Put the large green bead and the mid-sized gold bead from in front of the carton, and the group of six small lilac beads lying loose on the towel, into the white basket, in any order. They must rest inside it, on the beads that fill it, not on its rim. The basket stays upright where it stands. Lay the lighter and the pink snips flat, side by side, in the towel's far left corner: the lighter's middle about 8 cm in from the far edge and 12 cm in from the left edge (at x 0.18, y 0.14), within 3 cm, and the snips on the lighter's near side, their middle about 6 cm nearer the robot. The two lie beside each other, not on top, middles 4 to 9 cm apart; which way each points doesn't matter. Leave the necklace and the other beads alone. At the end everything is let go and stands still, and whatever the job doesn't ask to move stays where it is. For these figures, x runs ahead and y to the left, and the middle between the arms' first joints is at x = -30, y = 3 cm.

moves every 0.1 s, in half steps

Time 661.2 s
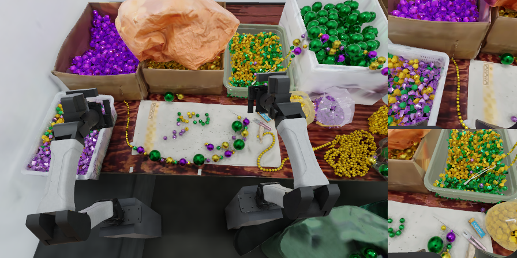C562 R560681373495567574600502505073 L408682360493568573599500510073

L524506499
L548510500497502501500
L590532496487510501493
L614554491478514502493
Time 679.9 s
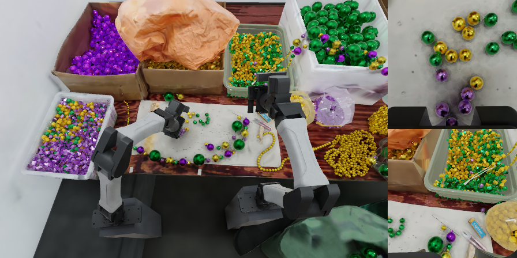C562 R560681373495567574600502505073 L474736366512594533593501463015

L499498497500500500486
L499498497500500500486
L499498497500500500486
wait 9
L499474497
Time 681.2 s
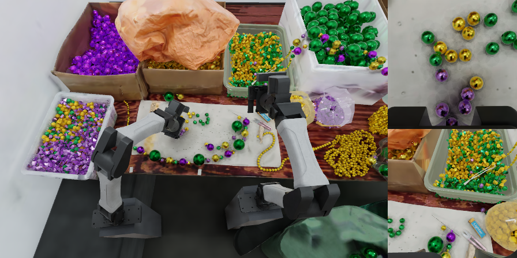C562 R560681373495567574600502505073 L474736366512594533593501463015

L498452499
L480410502500496500490
L467370512503492499490
L433348522506486496490
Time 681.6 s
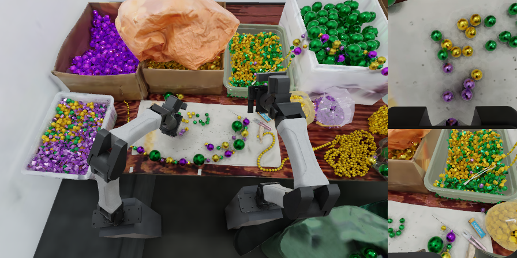C562 R560681373495567574600502505073 L470726365511594532594501465015

L402346522505482498490
L373370514500478500490
L359394506497478503490
L354416502494478504490
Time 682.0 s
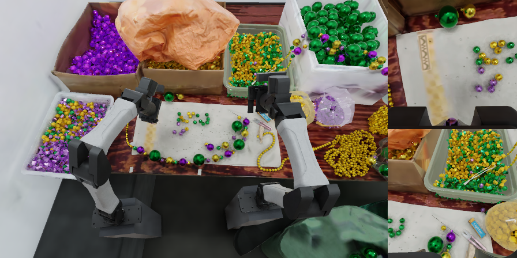C562 R560681373495567574600502505073 L453706370508593537597500477015

L352426502492478503490
L350432507496478500490
L346436510498478499490
L345450509500480500490
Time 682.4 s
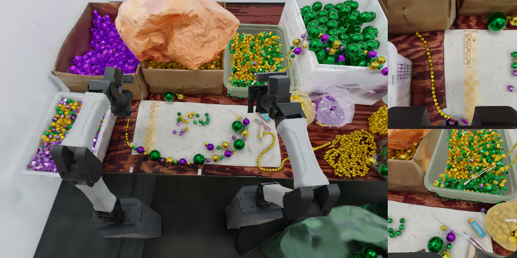C562 R560681373495567574600502505073 L423696372501594535600501496015

L344460511500482500490
L347484515500486500490
L347506519498488499490
L362550521494492500490
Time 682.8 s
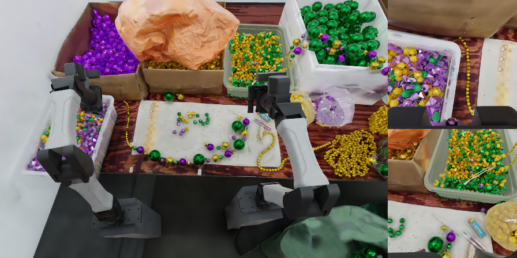C562 R560681373495567574600502505073 L396691373495593537599501510015

L375580524494496500490
L417592524
L445598527501506498490
L474580526503508499490
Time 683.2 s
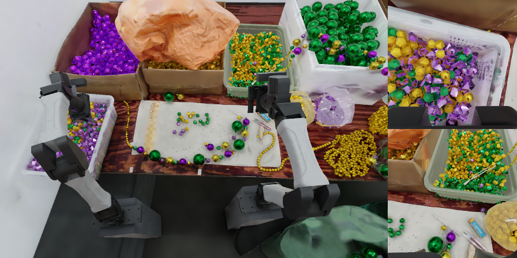C562 R560681373495567574600502505073 L382704372495595532599501514015

L489562532504508500490
L493538532506506500490
L492522529506504500490
L495518524504502500516
